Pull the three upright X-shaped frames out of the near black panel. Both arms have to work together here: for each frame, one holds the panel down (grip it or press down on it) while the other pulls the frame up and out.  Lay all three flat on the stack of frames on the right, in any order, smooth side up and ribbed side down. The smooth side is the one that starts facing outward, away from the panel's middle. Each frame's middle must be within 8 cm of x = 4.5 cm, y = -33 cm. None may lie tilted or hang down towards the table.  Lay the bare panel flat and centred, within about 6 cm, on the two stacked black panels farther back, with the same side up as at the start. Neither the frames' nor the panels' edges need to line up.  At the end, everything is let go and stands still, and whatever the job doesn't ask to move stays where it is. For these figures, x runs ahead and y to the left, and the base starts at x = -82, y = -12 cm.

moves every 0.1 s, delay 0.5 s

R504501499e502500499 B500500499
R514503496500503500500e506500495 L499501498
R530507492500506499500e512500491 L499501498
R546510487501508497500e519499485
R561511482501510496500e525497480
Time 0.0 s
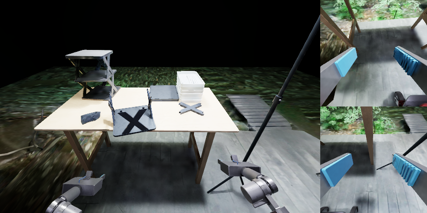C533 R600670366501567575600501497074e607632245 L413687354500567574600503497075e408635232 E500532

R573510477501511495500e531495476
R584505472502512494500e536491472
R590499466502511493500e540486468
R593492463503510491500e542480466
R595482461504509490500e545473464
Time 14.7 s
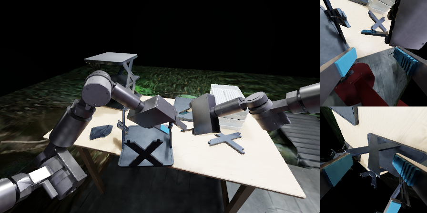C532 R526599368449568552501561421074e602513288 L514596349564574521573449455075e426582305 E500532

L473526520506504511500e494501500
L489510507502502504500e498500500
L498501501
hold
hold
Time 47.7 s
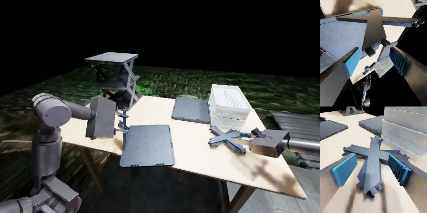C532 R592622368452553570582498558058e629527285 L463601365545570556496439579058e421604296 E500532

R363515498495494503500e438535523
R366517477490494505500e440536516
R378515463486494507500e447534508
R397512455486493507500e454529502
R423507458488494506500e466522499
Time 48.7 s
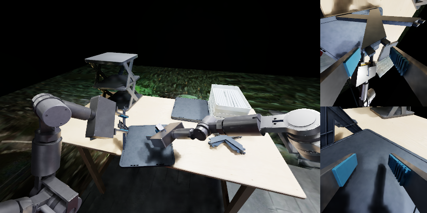C532 R482630374438558553567504575058e581553306 L462601365545570556495439579058e421604295 E500532

hold
R501504500500497494500 L496502501
R502508499500494489500 L491504502500500499500
R501508499500497494500 L489504503
R500508499 L490504503e479504499
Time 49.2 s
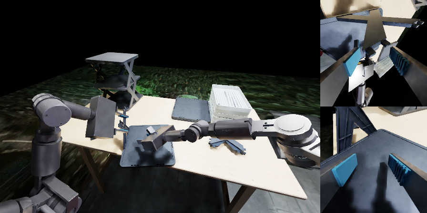C532 R478630372436558550565507575058e577556306 L462601365545570556495439579058e420604296 E500532

R500505499 L494502501e480503500
R500503500 L494503501501500500500
R500503500 L493503502
R500503500 L494503502
L494503502
L494503501500501499500
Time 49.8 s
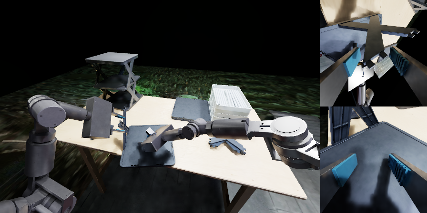C532 R478634371439564547562501578058e575557306 L457603367545570556495440580058e415605295 E500532

L494503501e490502498
L496502501
L498502502
L498503503
L498504503
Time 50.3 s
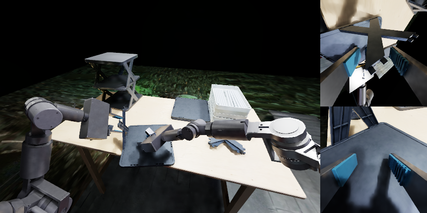C532 R478634372439563548562500579058e575558306 L454604368547568556495439579058e412606295 E500532

L499502501
L501502501
L502502502
L501502502
L501503502
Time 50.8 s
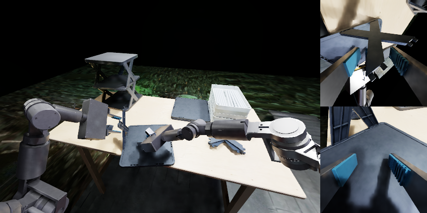C532 R478634372439563548562500579058e575558306 L453606369547568556495439579058e409607294 E500532

L501503502
L501502502
L501501502
L501502501
L502502502
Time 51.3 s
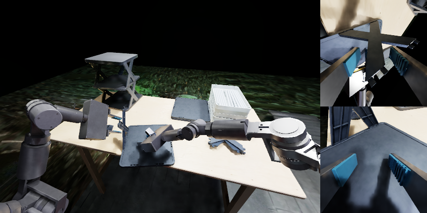C532 R478634372439563548562500579058e575558306 L453607370547568556495439579058e409607294 E500532

L502502502
L502503502
L501502502
hold
hold
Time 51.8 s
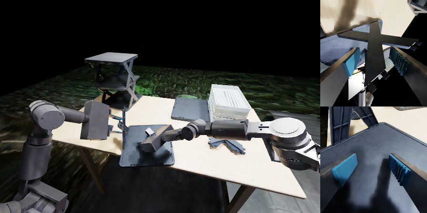C532 R478634372439563548562500579058e575558306 L453608371547568556495439579058e409608293 E500532

hold
hold
L500500500500500500460
L500500500500500500460
L500500500500500500465
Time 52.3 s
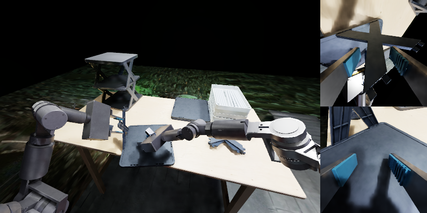C532 R478634372439563548562500579058e575558306 L454609371547568556495439579058e410608293 E500532

L500501500500500500472
L500500500500500500472
L500500499500500500472
L500498500
L500495500
L500494500
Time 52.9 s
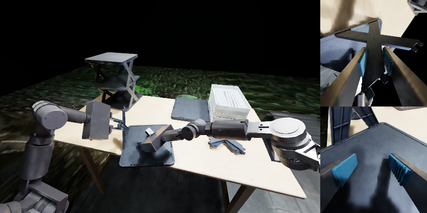C532 R478634372439563548562500579058e575558306 L454609372547568557494439579029e410608294 E500532

L501494500
L501492500
L500491500
L500493500
L500494500
R501500499 L500493500
L500493500
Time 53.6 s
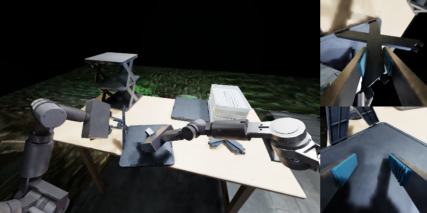C532 R478634372439563548562500579058e575558306 L454606371547569556495439579029e410606295 E500532

R501500500 L500495500
R500494500 L500493501
R500490500 L500490501
R500488500 L500488500
R500487500 L500488500
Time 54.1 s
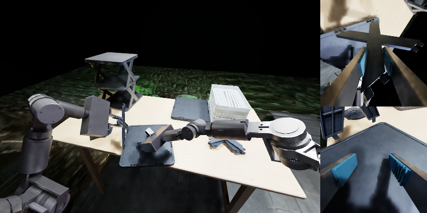C532 R478634372439563548562501579058e575557306 L454603371547569556495439579029e410604296 E500532

R500492500 L500493500
R500498500
hold
hold
hold
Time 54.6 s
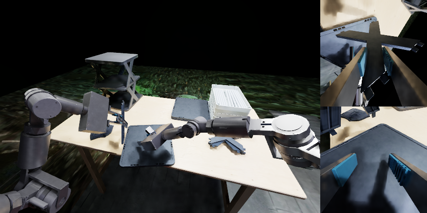C532 R478630371440564547562501578058e575555306 L454598371547569556495439579029e411601298 E500532

R512494508502501498500e506494500
R543478528505504496500e522478501
R578458546507509494500e541460497
R601441550508513495500e552448490
R606432545509514496500e556447482
R592440530507513498500e548457478
R558459516505509499500e530472483
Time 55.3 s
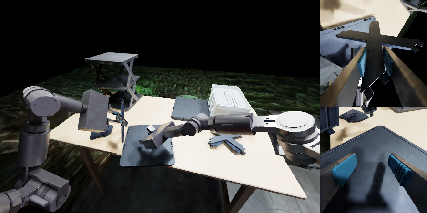C532 R486626375442565550564497577058e581548304 L454598371546569556495439579029e411600299 E500532

R523483506502504500500e511490493
R504497501
hold
hold
hold
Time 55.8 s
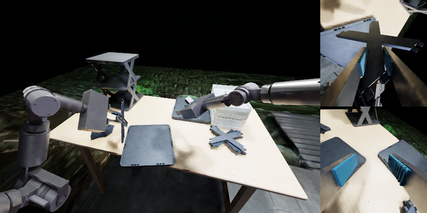C532 R534597394460560569579484559058e602528298 L454598371547569556495439579029e411600299 E500532

B498496495
B495491491
B493487487
B491485487
B491484485
B491484484
B491484484
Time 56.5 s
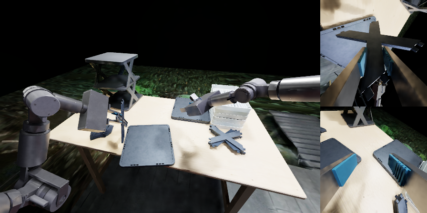C532 R535596394461560569579483559058e606526296 L455598371547569556495439579029e412600299 E500532

B491484484
B490484485
B490485485
B491485485
B491485485
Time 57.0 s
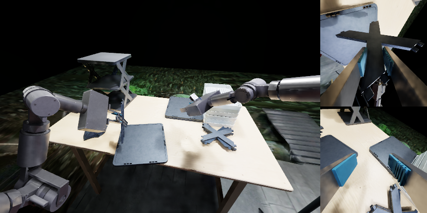C532 R538595395461560569579483559058e608524298 L458596372547569556495439579029e414598300 E500532

B491484484
B491484484
B491484484
B491484484
B491484485
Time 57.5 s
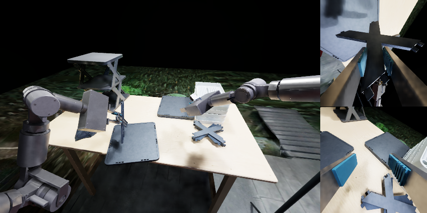C533 R537594395460560569579483559058e608523298 L457595372546569556495439579029e414597300 E500532

B491484485
B491484485
B491484485
B490485484
B490485484
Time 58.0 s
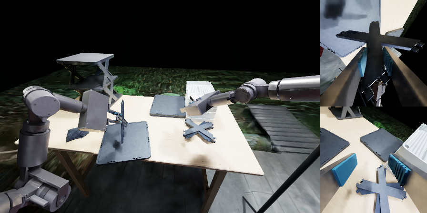C533 R535594391461560570579483559058e605524294 L455595369547569556495439579029e411598296 E500532

B490485485
B491484485
B491484485
B491484484
B491484484
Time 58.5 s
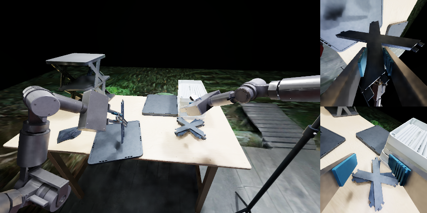C532 R534594396460560569579483559058e605524299 L454596372546569556495439579029e411598300 E500532

B491484484
B491484484
B491484485
B493489489
B496493494
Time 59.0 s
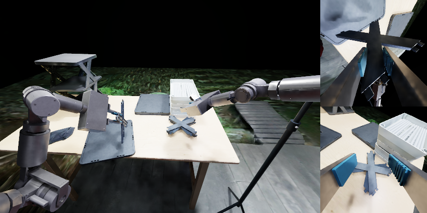C532 R536593393460560569579483560058e607522296 L456594369546569556495439579029e413596296 E500532

hold
hold
hold
hold
L501500501501501500490e500501500
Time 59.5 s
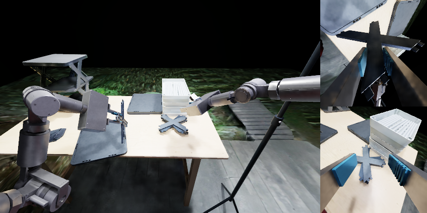C533 R533594395460560569579483559058e603524299 L453596372546569556495439579029e409598299 E500532

L505501504502503502490e501500500
L510502507504505504490e502499501
L515503510507508506490e502499501
L519504512508511508490e503498501
L523505514510513510490e504497502
L526507516512514512490e504497502
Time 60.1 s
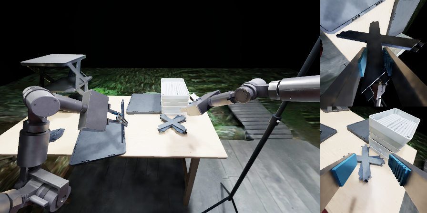C533 R532594396460560569578483560058e603524299 L453596373547568556496438578029e409598299 E500532

L528508517513515514490e505496503
L530510518514517515490e505496503
L532511518516519516490e505497502
L533513517517519517490e506497502
L533514516518519518490e506497502
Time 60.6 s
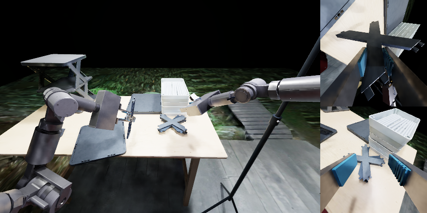C533 R532594396460560569578483560058e603524299 L464598380547566558523427564029e411597300 E500532

L532516515519520519490e506497502
L531517513519520520490e507496502
L530516512519520520490e507496502
L529516511519520519490e506496502
L526515508519519519490e506497501
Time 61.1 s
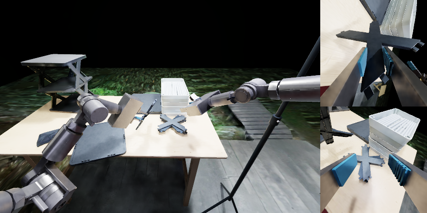C533 R532594396460560569578483560058e603524299 L481605389547563561564427525029e414595301 E500532

L523516506518518519490e506497501
L521515505516517517490e506497501
L518514504515516516490e505497501
L516512503514514514490e504498501
L514509502512512512490e503498501
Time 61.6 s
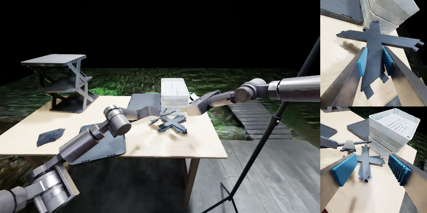C533 R532594396460560569578483560058e603524299 L497614396549558565586458473029e418593302 E500532

L511508501510509510490e503499500
L507506500507507507490e501500500
L504503500504504504490e500500500
Le500500500
hold
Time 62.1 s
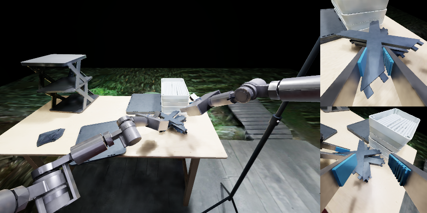C533 R532594396460560569578483560058e603524299 L506621398552554567581495442029e420591303 E500532

hold
hold
hold
L501500501500502498490
L502500503500503497490
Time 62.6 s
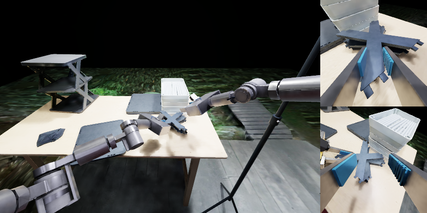C533 R532594396460560569578483560058e603524299 L508622398552553567577505437029e421590303 E500532

L502501504499503497490
L502501504500503498490
L501500503500503498490e504503498
L501500502e504505497
L501500502
L501502501500501499490
L500503501
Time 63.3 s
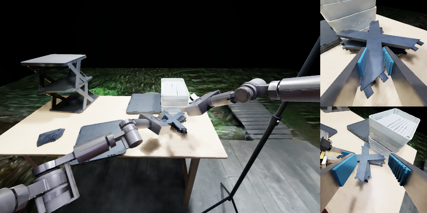C533 R532594396460560569578483560058e603524299 L510623399557551565574502433029e421590304 E500532

L500502501500501498490
L500502501
L500503501
L500503501
L500503500
